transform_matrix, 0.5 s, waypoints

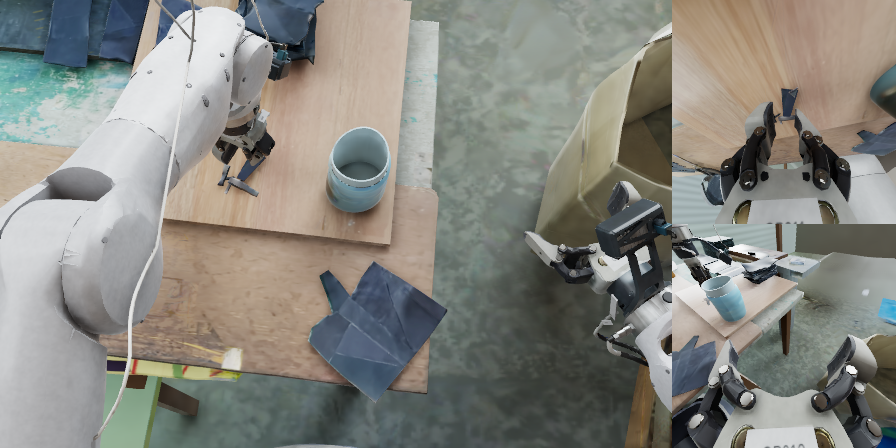R 489 -230 140, 81 56 -17, 57 -82 -1, 125. L 563 193 44, 0 0 -100, -34 -94 0, 25. Camera 154 23 930, 34 3 -94, 10 -99 0
right matrix: 0.142 0.571 0.808 0.489 0.093 -0.821 0.563 -0.230 0.985 -0.005 -0.170 0.140; gripper: 0.125
left matrix: 0.940 -0.341 0.003 0.563 -0.341 -0.940 -0.005 0.193 0.004 0.003 -1.000 0.044; gripper: 0.025

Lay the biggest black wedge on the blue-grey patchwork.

right matrix: 0.142 0.571 0.808 0.489 0.093 -0.821 0.564 -0.230 0.985 -0.005 -0.170 0.140; gripper: 0.126
left matrix: 0.943 -0.331 -0.005 0.558 -0.331 -0.943 -0.006 0.188 -0.002 0.008 -1.000 0.023; gripper: 0.028
